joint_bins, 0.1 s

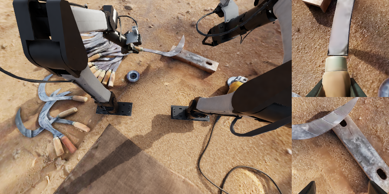R joints -16 79 76 -65 -22 -41, 309 -245 262, 44 26 -86, 50 -87 -1, 55. L joints -1 98 64 -40 39 86, 347 107 148, 20 -64 -75, -97 -3 -23, 27. Camera -82 6 601, 28 6 -96, 7 -100 -4

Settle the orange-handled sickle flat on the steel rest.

128 130 126 131 125 123 143 122 137 138 127 128 129 0
